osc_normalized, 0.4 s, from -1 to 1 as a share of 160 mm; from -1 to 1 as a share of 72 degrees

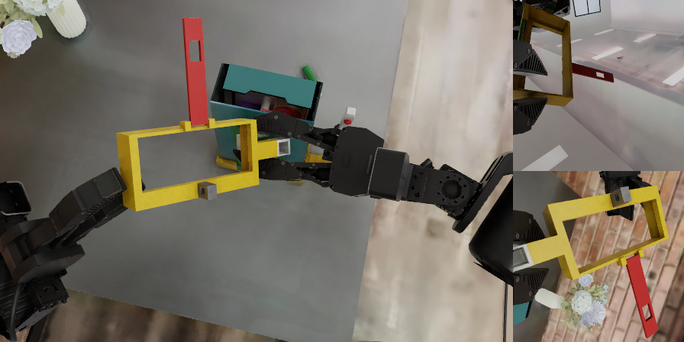R 441 62 285, 41 88 -25, 89 -33 31, 28. L 373 207 374, 31 -80 52, -26 45 85, 28. Camera 197 81 901, 31 -4 -95, -12 -99 0

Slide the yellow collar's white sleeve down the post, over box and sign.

[0.086, -0.384, 0.248, -0.227, 0.201, -0.040, 0.84, -0.001, -0.004, -0.005, 0.002, 0.001, -0.001, 0.52]
